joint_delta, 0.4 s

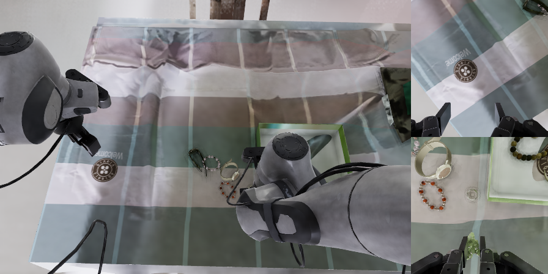R joints 0 -2 23 -160 5 158 14, 348 -156 75, 0 1 -100, 8 -100 -1, 19. L joints 6 -19 -6 -144 -2 125 36, 426 308 256, 0 0 -100, -58 -81 0, 63. Camera 69 -7 964, 48 1 -88, 3 -100 0

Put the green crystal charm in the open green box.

R492446456560500386216481 L500500500500500500500499
